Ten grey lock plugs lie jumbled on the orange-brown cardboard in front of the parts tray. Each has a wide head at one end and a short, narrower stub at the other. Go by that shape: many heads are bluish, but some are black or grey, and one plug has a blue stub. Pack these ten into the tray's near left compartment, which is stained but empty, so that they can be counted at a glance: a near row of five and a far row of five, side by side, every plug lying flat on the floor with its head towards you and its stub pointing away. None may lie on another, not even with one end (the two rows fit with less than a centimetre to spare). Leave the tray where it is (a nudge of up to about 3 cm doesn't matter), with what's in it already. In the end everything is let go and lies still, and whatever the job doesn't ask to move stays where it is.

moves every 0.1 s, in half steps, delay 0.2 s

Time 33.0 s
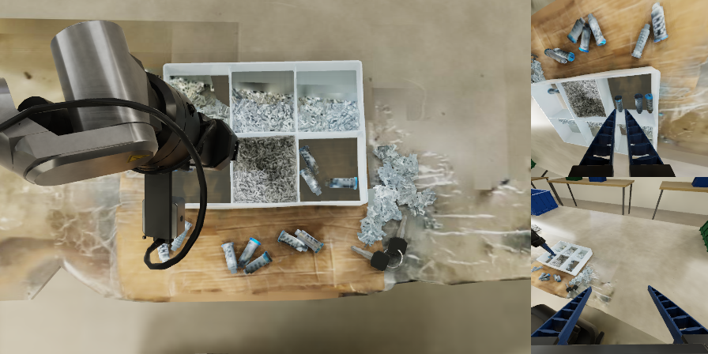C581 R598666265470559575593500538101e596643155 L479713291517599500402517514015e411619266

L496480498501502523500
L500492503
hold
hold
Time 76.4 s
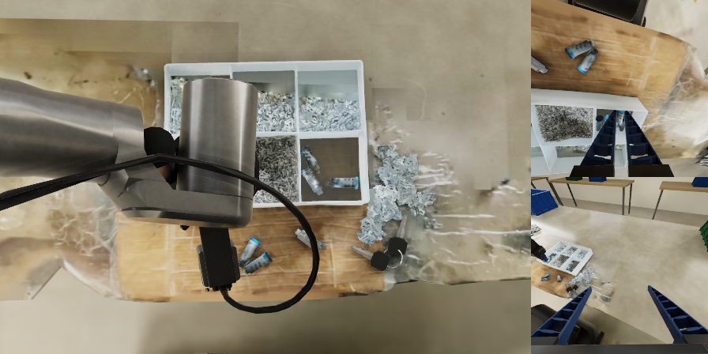C581 R598666265470559575593500538101e596643155 L475718279486599500403487478013e431614271

L496520498e495526504
L490512500e486522501
L486504499
L484500500
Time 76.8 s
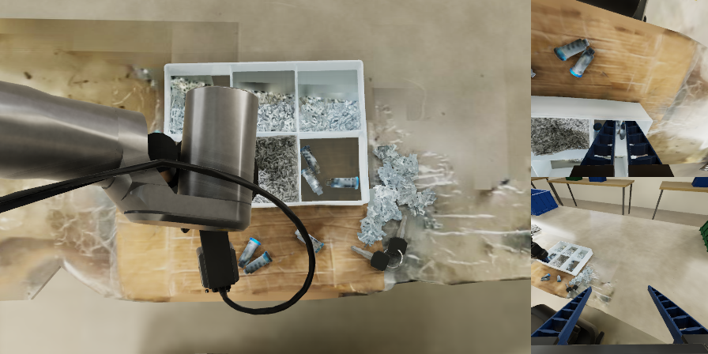C581 R598666265470559575593500538101e596643155 L474721278486599499403487478013e430617272

L483500498
L489502499500502500514
L496502498
hold
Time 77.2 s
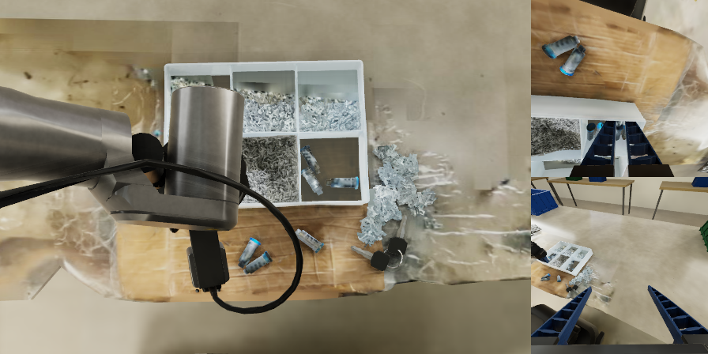C581 R598666265470559575593500538101e596643155 L472721279486599500403487478014e427618271

L497502497500500503491
L496502498500500503490
L499502498498500501494
hold
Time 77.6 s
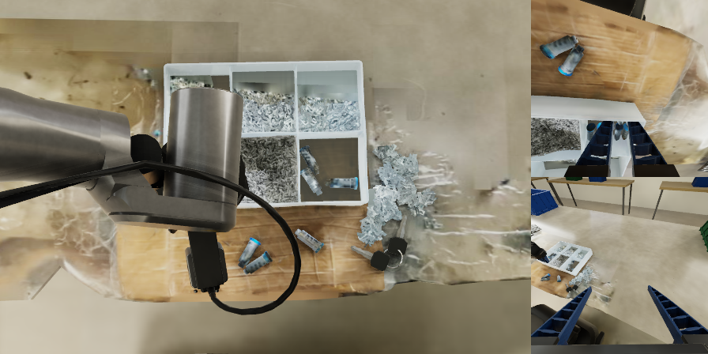C581 R598666265470559575593500538101e596643155 L472721278486599500403486478016e427618271

hold
hold
L504474505501500494500
L508450509501500492500
L513440525502500483500
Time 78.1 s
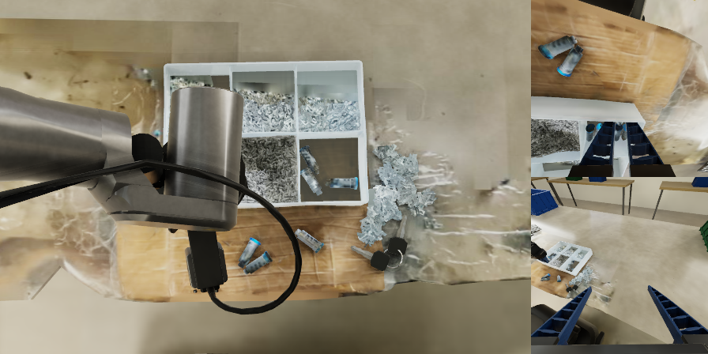C581 R598666265470559575593500538101e596643155 L472720278487599499403487478015e426616271

L517442530503500475500
L509464521502498483500
L504488505
hold
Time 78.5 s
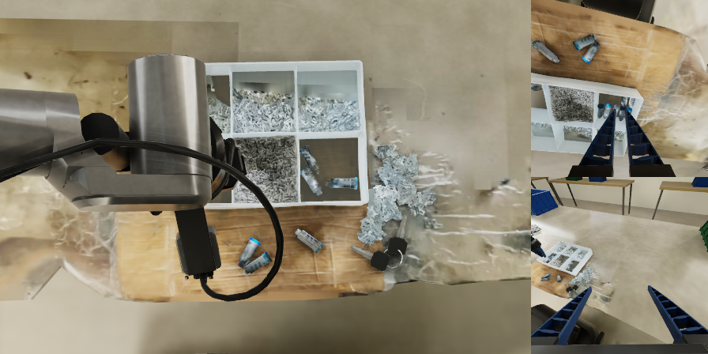C581 R598666265470559575593500538101e596643155 L474710283499600500402499478015e419612268

hold
hold
L528500487499494498510
L557500474499486498510
L567498468500484500506
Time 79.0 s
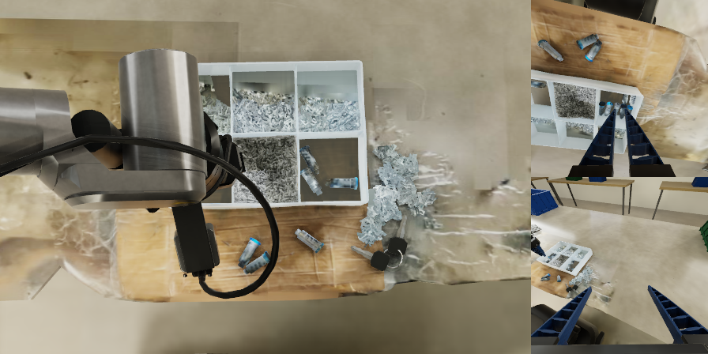C581 R598666265470559575593500538101e596643155 L476710282500600500403499476019e421612268

L566498470501486502500
L566500470500486500500
L564500468502484499500
L555504473502484499495
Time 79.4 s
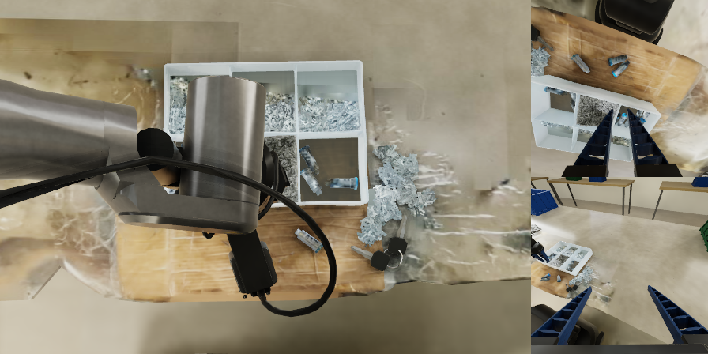C581 R598666265470559575593500538101e596643155 L489710275500600499407499464024e432612271

L549510478500486500495
L539512484500484500500
L533510486500484500500
L528510490500484500500
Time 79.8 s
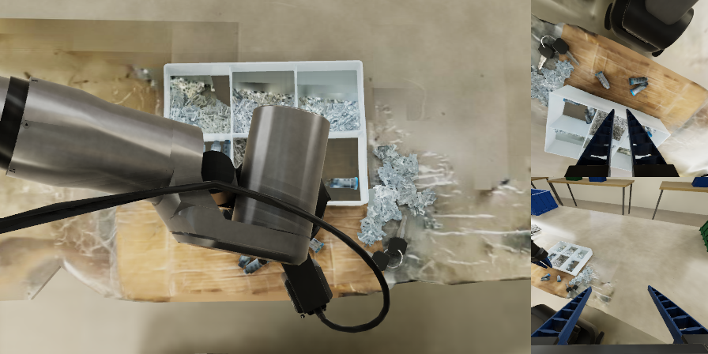C581 R598666265470559575593500538101e596643155 L499712270500600499412499453020e442614272

L525512490500484500500
L521512491502484499500
L518512493502484499500
L513510494500484500500
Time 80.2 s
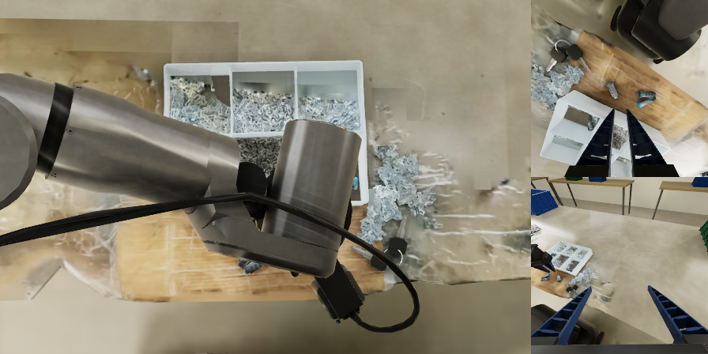C581 R598666265470559575593500538101e596643155 L505714267500600500419500441020e448616272

L512508496500484500500
L509508495500484500500
L507506496500484500500
L509506498500484500500
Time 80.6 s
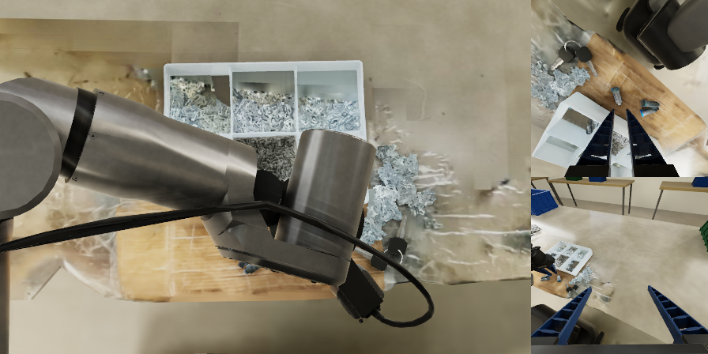C581 R598666265470559575593500538101e596643155 L507716266500600500426500433020e450617272

L509508498500484500500
L507508496500484500500
L507506496500484500500
L506504498500490500500
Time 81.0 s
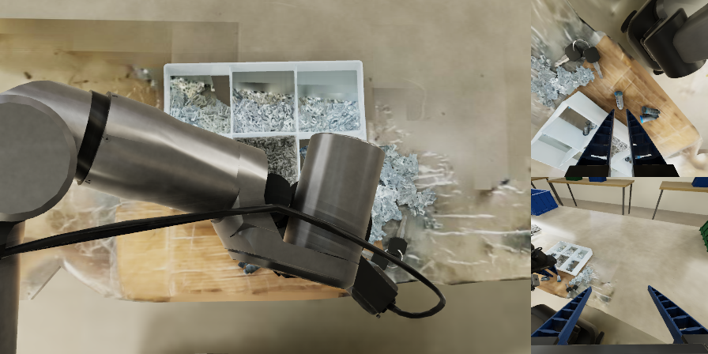C581 R598666265470559575593500538101e596643155 L509717265500600500435500424020e453618272

L506504498500490500500
L506506498500486500500
L503506497500490500500
hold
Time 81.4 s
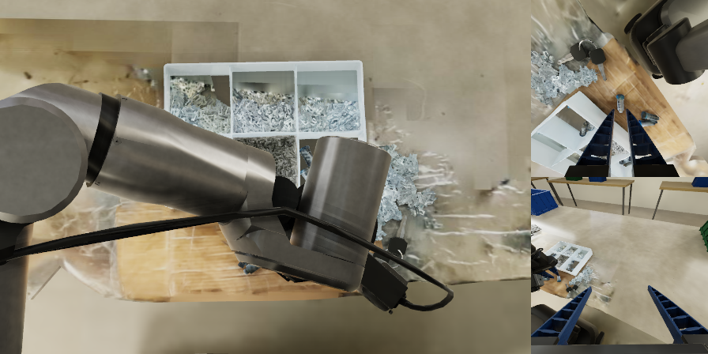C581 R598666265470559575593500538101e596643155 L510717265501600500441500419020e454618272

hold
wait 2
L500510500
L500518500
L500520500501502502500
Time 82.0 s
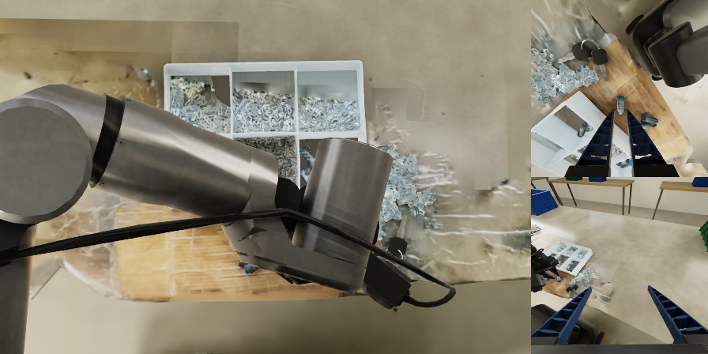C581 R598666265470559575593500538101e596643155 L510718265501600500442500418020e455619272

L500516500
L500514500
L501512502
L500508500500500500487
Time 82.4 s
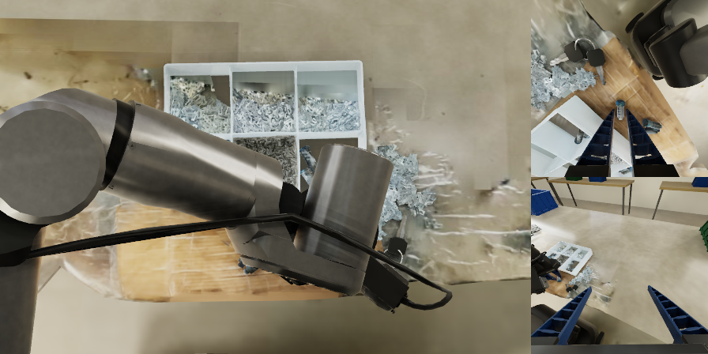C581 R598666265470559575593500538101e596643155 L510722264500600500442500419020e456621271

L500502500500500500487
L498500501500500500495
hold
hold
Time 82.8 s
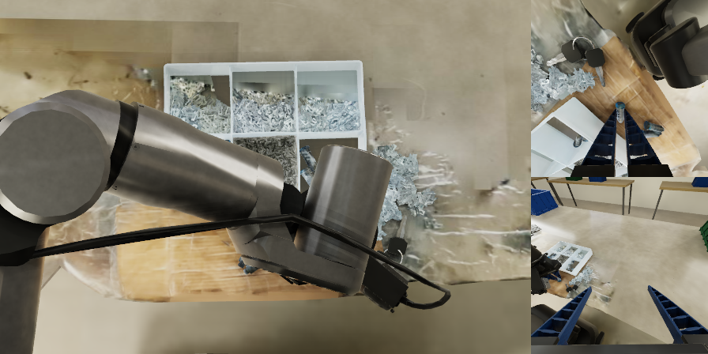C581 R598666265470559575593500538101e596643155 L510723265500600500442500419012e456621272

hold
L498474501498502501504
L497446503498506501500
L498430507500518497500
L492432509502526499500
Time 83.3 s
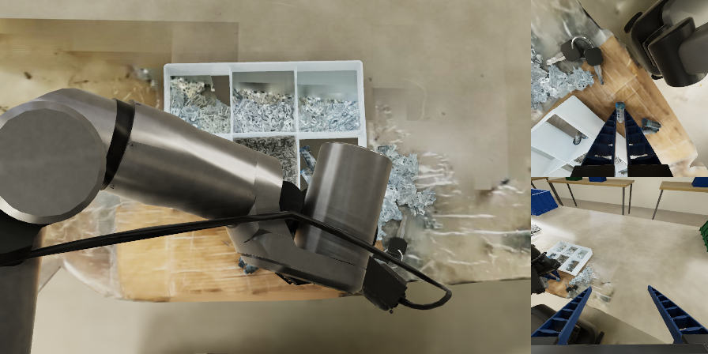C581 R598666265470559575593500538101e596643155 L509716265500600499438499421012e454618271

L494460505502516499500
L501486502
hold
hold
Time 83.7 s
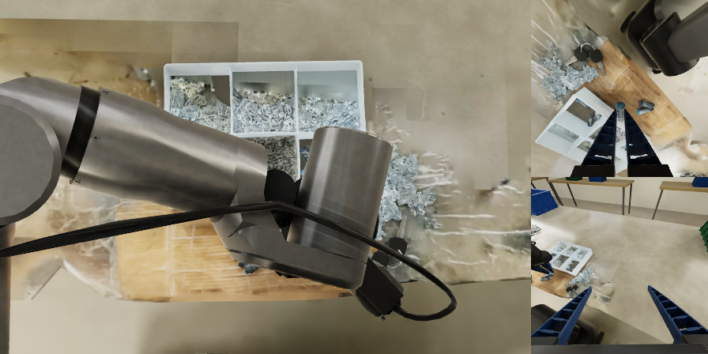C581 R598666265470559575593500538101e596643155 L508710265500600500431500427012e451614271

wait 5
L476498515505514496500
L452498529509528492500
L437502533510530490500
L437504531508532488500
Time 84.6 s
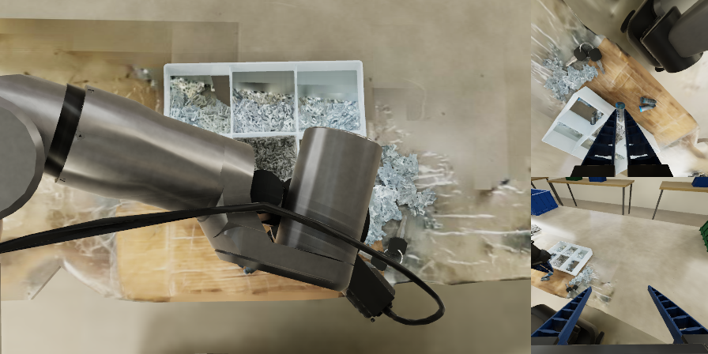C581 R598666265470559575593500538101e596643155 L503709270505600504422507438012e442613271

L437504531507532489500
L437504531507530489500
L442502530506530488500
L442502527506530488500
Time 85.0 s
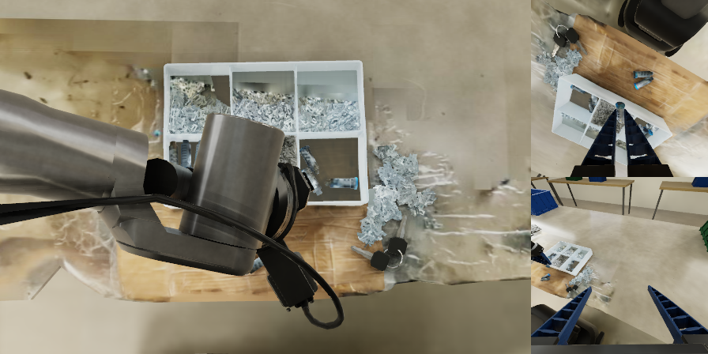C581 R598666265470559575593500538101e596643155 L493709276514599508411516457012e426612269

L452504524504528486500
L460508517503530487500
L472516510501530486500
L479522506501528486500
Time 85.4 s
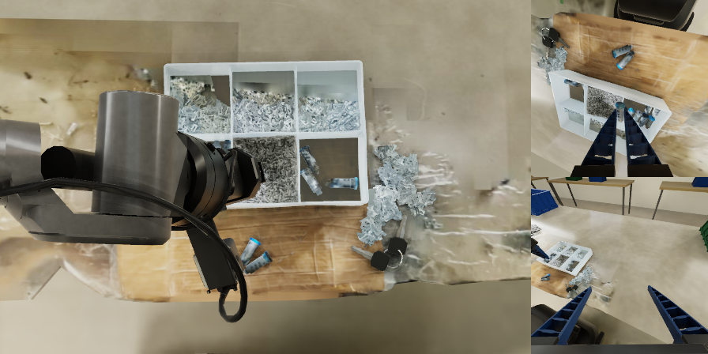C581 R598666265470559575593500538101e596643155 L484709281526596507405527481012e410613264

L489528499498522488500
L496530495498518491500
L499530493499510496500
L499530493
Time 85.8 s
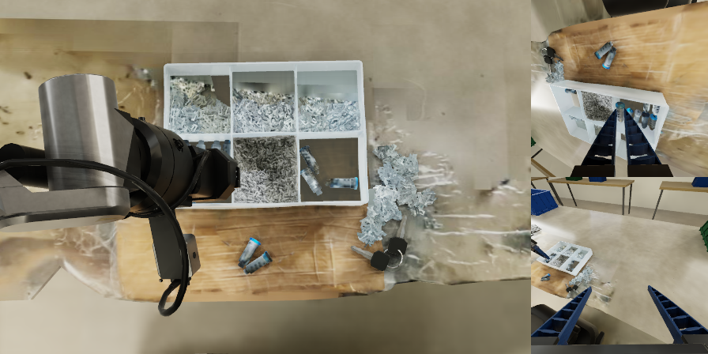C581 R598666265470559575593500538101e596643155 L482714282535593502406535500012e403616261

L501526494
L499524496
L499520498
L499520496
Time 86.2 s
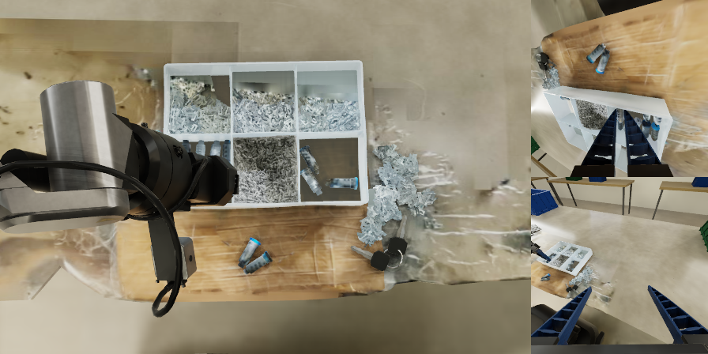C581 R598666265470559575593500538101e596643155 L482719281536593502407536501012e403619262

L500512497498498501514
L500506497e497512500
L499502498500500500496e496510498
L502500499499500498490
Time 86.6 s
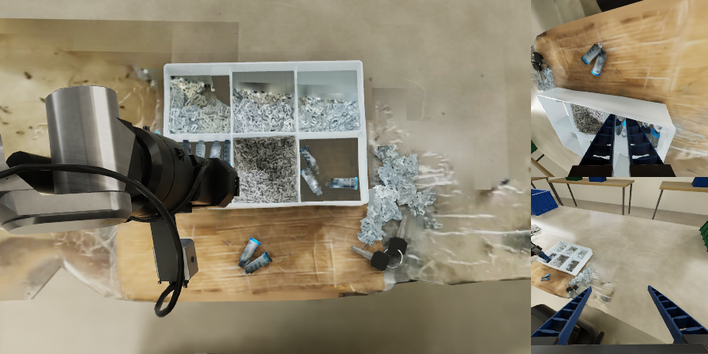C581 R598666265470559575593500538101e596643155 L481721281535594501406535500023e403621262

L500500500500500500494
L500502500
hold
L499502496
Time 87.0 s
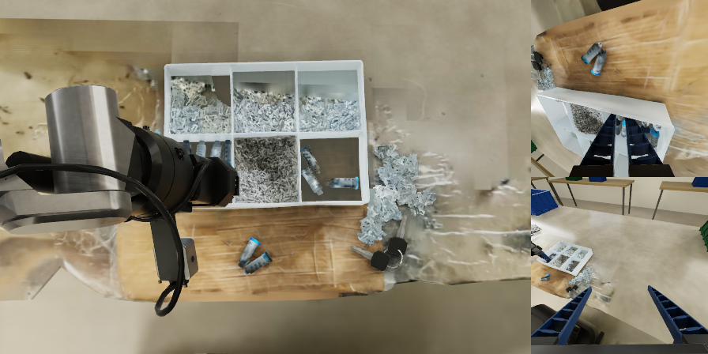C581 R598666265470559575593500538101e596643155 L482721281536593502407536500013e403621262

L494480499499500508500
L491458502498500517500
L496452511500502526500
L494460512501502536500
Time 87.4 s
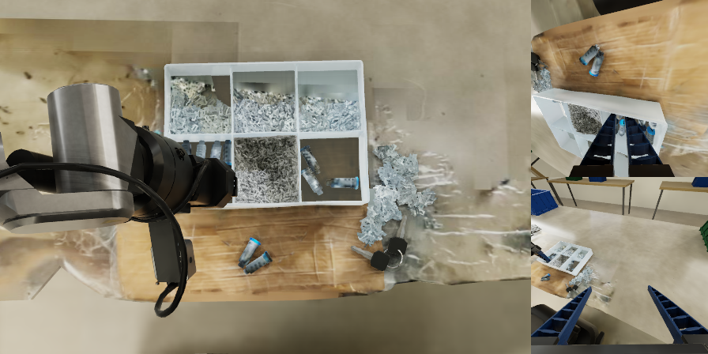C581 R598666265470559575593500538101e596643155 L480718281529596500404529499013e406619263

L493466513500500538500
L496466514502502537500
L499478511502502522500
L505490506502500506500
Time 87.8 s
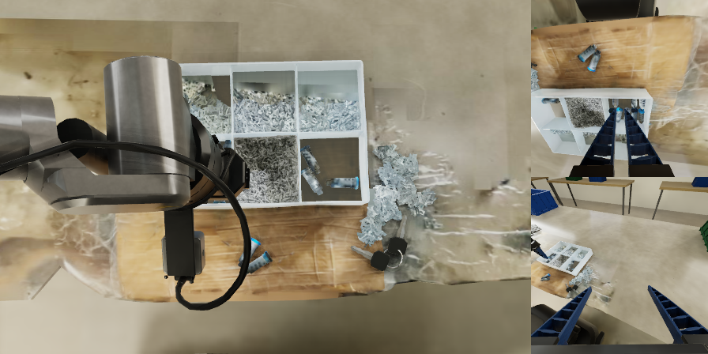C581 R598666265470559575593500538101e596643155 L477711282502600499400502500013e417613267

hold
hold
hold
hold
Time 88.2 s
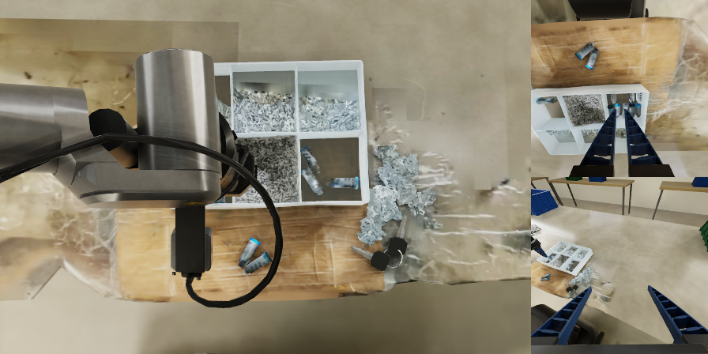C581 R598666265470559575593500538101e596643155 L478710283500600500400500500013e422611269

L501500502500452500500
L500500503500404500500
L500500500500392500500
L500500500500392500500
L519500476500426500506
L536500453500460500506
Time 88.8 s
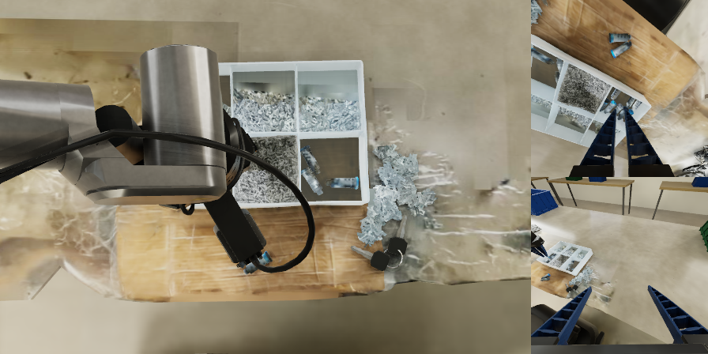C581 R598666265470559575593500538101e596643155 L478709282500600500433499426014e424610269

L528502459500484500500
L528504462502482499500
L536508453502470499500
L536512450499468498500
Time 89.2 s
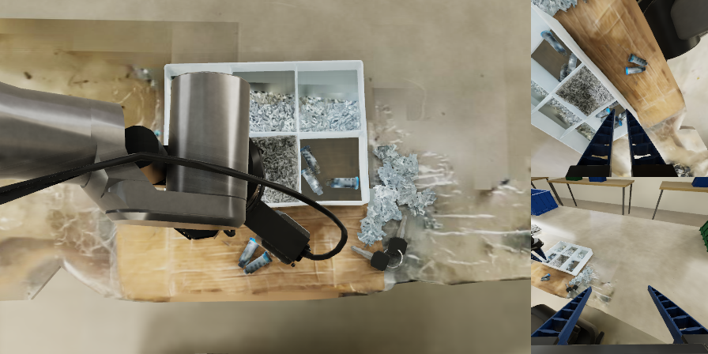C581 R598666265470559575593500538101e596643155 L483710275500600500448500415019e429609270

L528512462500468500500
L522514470500468500500
L518514472500468500500e518516506
L515514477500466500500e514518504
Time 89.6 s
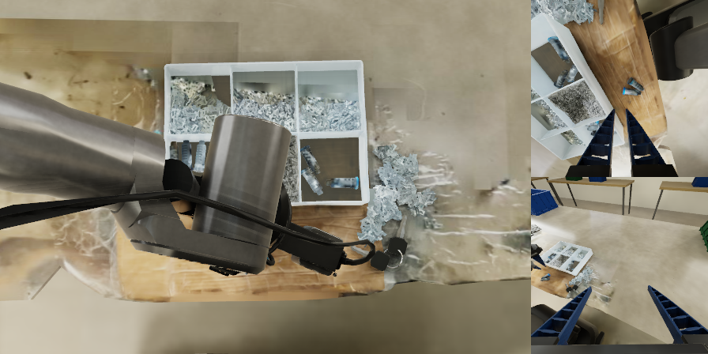C581 R598666265470559575593500538101e596643155 L490712266500600500471500404019e435610271

L515514477499466498500
L513510481499466498500
L510508484499466498500
L507508487500468500500
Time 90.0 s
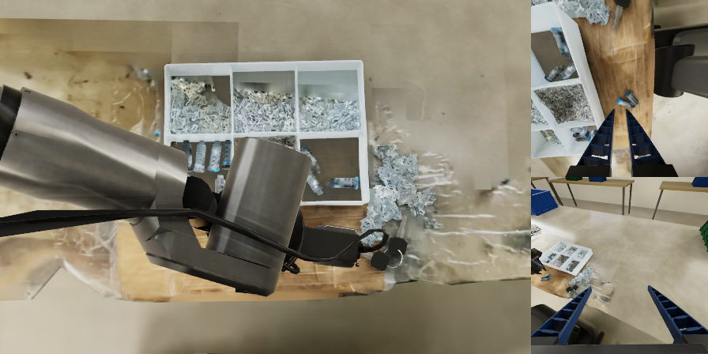C581 R598666265470559575593500538101e596643155 L492715262500600500498500400019e438613272

L506508488500468500500
L507508489500466500500
L507508489500466500500
L504504492499482498500
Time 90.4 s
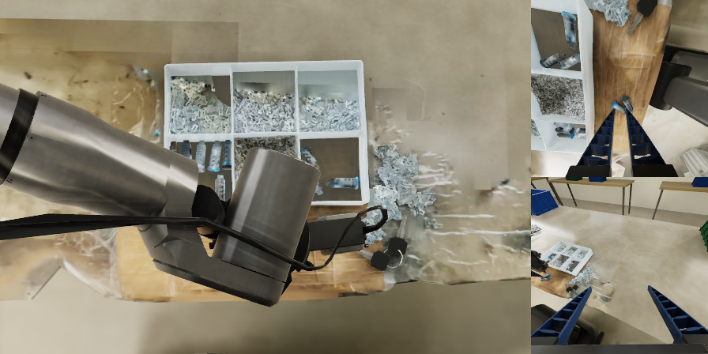C581 R598666265470559575593500538101e596643155 L494716260500600500523500403019e440613272

L503504495499482498500
L505506493500474500500
L503504495500480500500
L503504495500480500500
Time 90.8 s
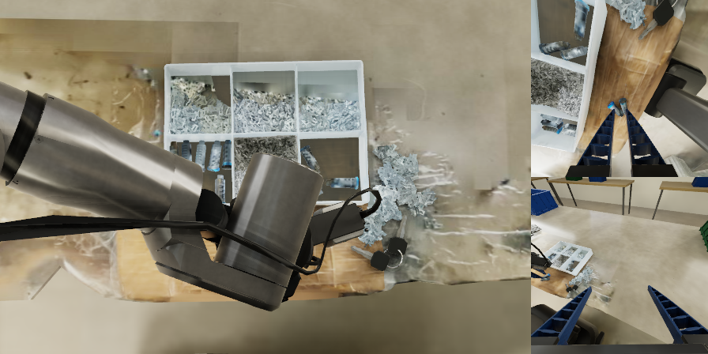C581 R598666265470559575593500538101e596643155 L495717258500600500542500409019e441614272

L505506493500472500500
L505506493499478498500
L502502496499492498500e496512501
hold
